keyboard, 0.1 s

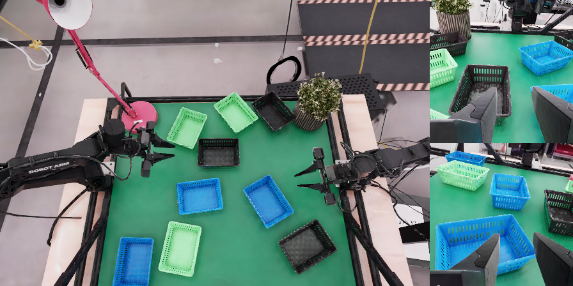R 242 852 234, -95 29 -10, -14 -14 98, 27. L -169 823 328, 96 29 0, 1 -5 -100, 28. Camera 1005, -3 92 40, 100 3 0

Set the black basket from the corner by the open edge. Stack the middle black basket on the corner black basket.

R> d2 f2 s5 q1 l1 x1 L> d4 f3 w5 j2 x1
